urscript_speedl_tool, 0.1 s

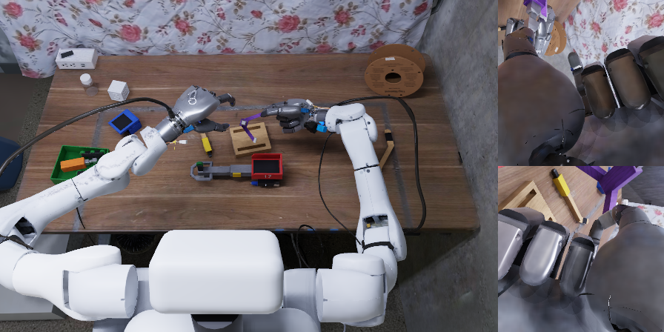R 41 1035 769, -97 17 -17, -4 -82 -57, 15, tips -50 -151 232, -49 -175 232, -23 -145 131, -4 -146 130, 13 -153 123. L -61 949 705, 43 81 40, 27 -54 80, 49, tips -65 144 219, -65 202 218, -29 158 121, -10 158 117, 5 162 110. Camera 1252, 0 87 50, 100 0 0

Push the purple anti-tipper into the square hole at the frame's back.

speedl(in_tool([-0.025, -0.004, 0.024, -0.05, -0.12, 0.01]), a=5) # right
rq_move(255) # right
set_thumb([0.000, 0.000, 0.000]) # right
set_index([0.000, 0.000, 0.000]) # right
set_middle([0.000, 0.000, 0.000]) # right
set_ring([0.000, 0.000, 0.000]) # right
set_little([0.000, 0.000, 0.000]) # right
speedl(in_tool([-0.005, -0.001, 0.001, 0.00, 0.00, 0.00]), a=5) # left
rq_move(115) # left
set_thumb([0.000, 0.000, 0.000]) # left
set_index([0.000, 0.000, 0.000]) # left
set_middle([0.000, 0.000, 0.000]) # left
set_ring([0.000, 0.000, 0.000]) # left
set_little([0.000, 0.000, 0.000]) # left
